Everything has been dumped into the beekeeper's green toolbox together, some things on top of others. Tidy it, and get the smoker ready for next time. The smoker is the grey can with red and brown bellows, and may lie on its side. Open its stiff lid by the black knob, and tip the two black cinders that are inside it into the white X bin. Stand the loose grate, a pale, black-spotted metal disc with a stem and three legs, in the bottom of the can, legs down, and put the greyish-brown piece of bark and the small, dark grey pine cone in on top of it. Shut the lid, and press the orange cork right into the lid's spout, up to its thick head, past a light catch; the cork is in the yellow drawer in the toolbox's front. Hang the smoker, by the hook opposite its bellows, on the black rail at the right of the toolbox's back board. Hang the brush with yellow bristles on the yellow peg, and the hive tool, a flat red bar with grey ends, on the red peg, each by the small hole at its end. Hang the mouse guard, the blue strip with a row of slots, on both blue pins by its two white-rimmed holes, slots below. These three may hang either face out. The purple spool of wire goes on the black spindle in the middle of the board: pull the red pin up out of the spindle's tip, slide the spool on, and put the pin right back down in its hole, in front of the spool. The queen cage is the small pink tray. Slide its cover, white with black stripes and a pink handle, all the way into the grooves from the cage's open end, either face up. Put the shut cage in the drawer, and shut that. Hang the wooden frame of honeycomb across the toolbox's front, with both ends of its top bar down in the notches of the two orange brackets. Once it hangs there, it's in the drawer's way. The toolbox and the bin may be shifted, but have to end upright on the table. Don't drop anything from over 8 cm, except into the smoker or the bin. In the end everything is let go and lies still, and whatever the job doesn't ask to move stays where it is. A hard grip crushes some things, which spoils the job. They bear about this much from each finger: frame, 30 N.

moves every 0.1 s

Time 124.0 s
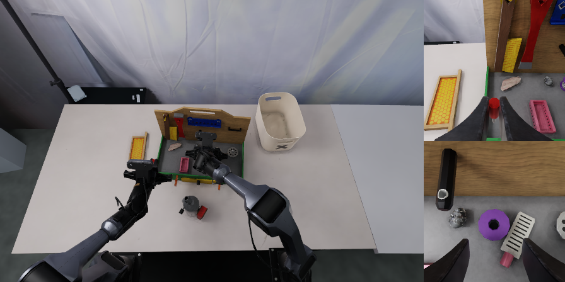C561 R496719360504583556600500492053 L446697339505545589600502493010

R500495503
R500496502
R500497501
R500497501
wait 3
R501505506500499499500
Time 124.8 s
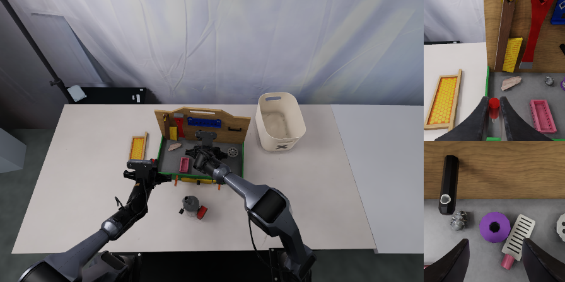C561 R496719361504582556600501492053 L446698339505545589600502493010

R501511511501498499500
R500511509
R500516509
R500516508
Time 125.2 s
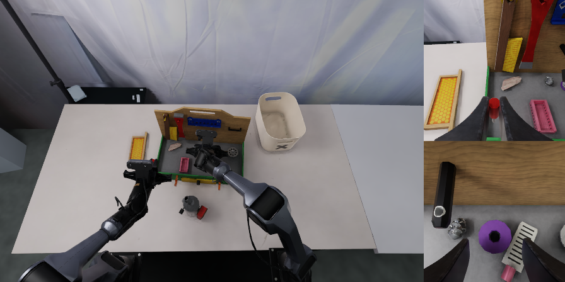C561 R496721364504582558600501493053 L446698339505545589600502493010

R500516509
R500512506
R500510505
R499510505
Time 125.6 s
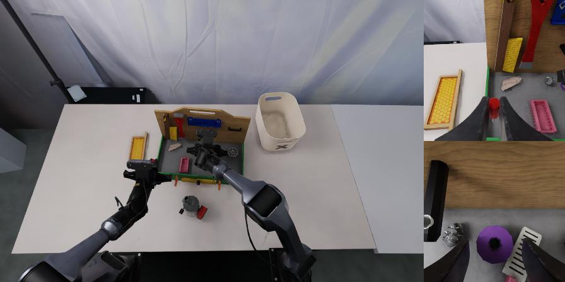C561 R496724366504582557600501493053 L446697339505545589600502493010

R499511505
R500512505
R500512505
R500510504
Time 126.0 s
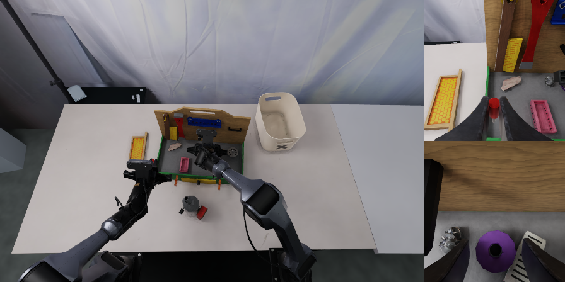C561 R496726368504582558600501493053 L446697339505545589600502493010

R500508502
R500506501
R499505500
R499505500
R500505500
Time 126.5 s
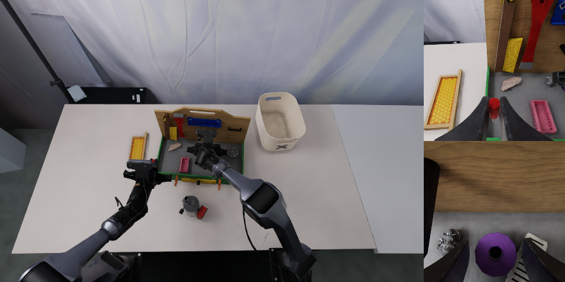C561 R496727368504582557600501493053 L446697339505545589600502493010

R500504500
R500502500
hold
hold
hold
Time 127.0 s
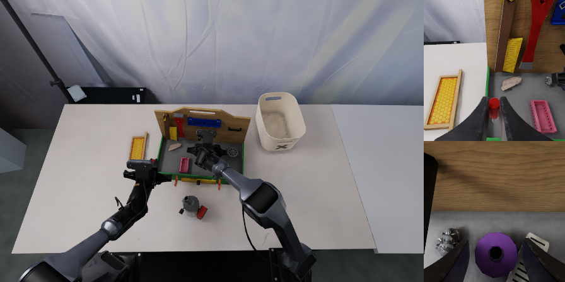C561 R496728368504582557600500493053 L446697339505545589600502493010

R500500500500499500460
R500500500500499500460
R500501500500499500460
R500501499500500500460
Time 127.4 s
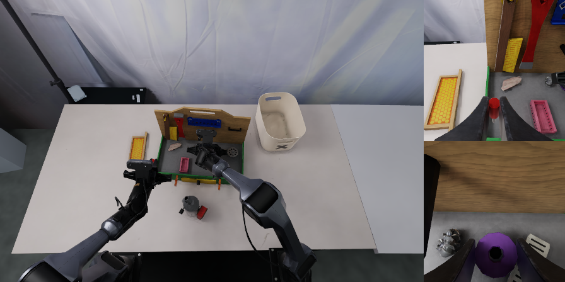C561 R496728368503582558600501494040 L446697339505545589600502493010

R501501499500500500460
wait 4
R502496497 L494503490
R504491495 L488506479499500501491
R507480491 L484508472
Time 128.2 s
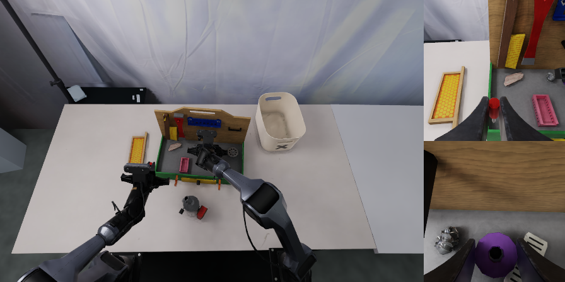C561 R497727368503582558600500495040 L444698335505545589600502493010

R509469489 L483509471
R509465488500498498490 L489507481
R510467487500495496490 L495504491
R507478489500490491490 L500501498
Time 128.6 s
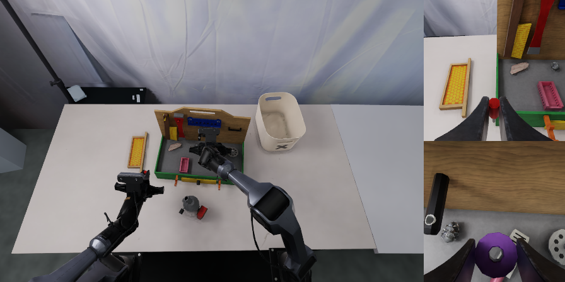C561 R499717365503581558600498499040 L440700328504545589600502494010

R504487491500487487490 L501500499
R501492492501484485490
R499494492501482483490
R497493493502481483490
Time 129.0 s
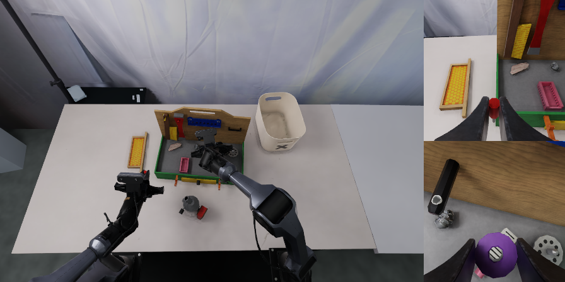C561 R501716363505580559597482516040 L440700328504545589600502494010

R497492493502480483490
R497492494501481483490
R496492494501481483490
R497492494501481482490
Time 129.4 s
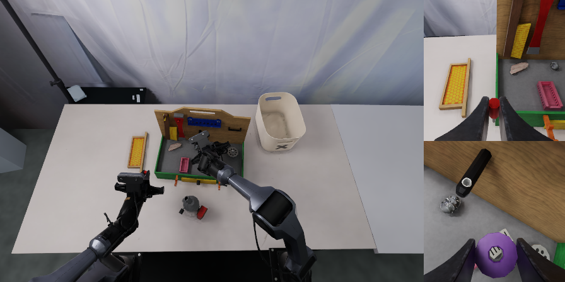C561 R499715361506579562587465536040 L440700328504545589600502494010

R497492494502481482490
R498493494501481482490
R498493494501481483490
R498493494501481483490
